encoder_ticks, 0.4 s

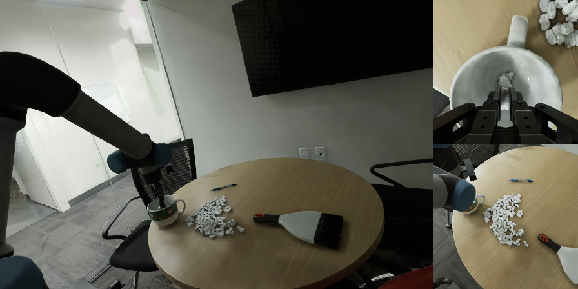R joints -170 -63 109 -136 -90 40, 535 227 87, 0 0 -100, -50 -87 0, 9. Camera -30 -534 529, 78 57 -27, 52 -82 -23
110,1332,3289,500,1023,2499,9

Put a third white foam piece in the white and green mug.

110,1364,3301,455,1023,2499,20
